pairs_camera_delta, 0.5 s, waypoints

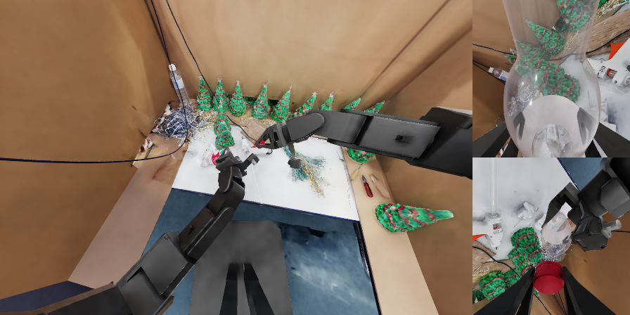R 83 -47 446, -71 24 66, -64 17 -75, 32. L -18 -15 525, -3 -69 72, 62 56 56, 59. Base. Camera 589, 0 -50 -87

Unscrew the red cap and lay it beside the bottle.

R: position x=+0 y=+0 z=+0 rotation rx=-0.4 ry=-0.2 rz=-0.7 grip=-6 | L: position x=-45 y=+34 z=-6 rotation rx=-13.7 ry=-7.2 rz=+12.9 grip=-6 | base forward=+0 left=+0 turn_left=-0.1
